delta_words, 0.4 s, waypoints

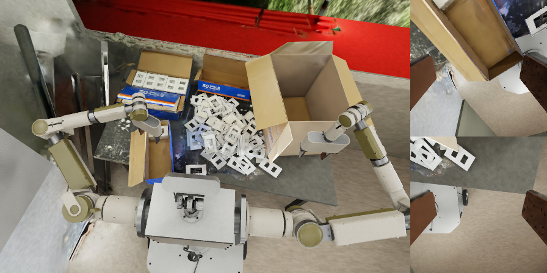R 468 991 420, 1 100 1, 100 -1 -9, 84. L -257 1087 556, -4 100 -3, 86 2 -51, 84. Camera 1386, 1 89 46, 100 -1 0

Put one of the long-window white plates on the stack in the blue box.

L right 117 down 86 near 48 cw 28 tipright 2
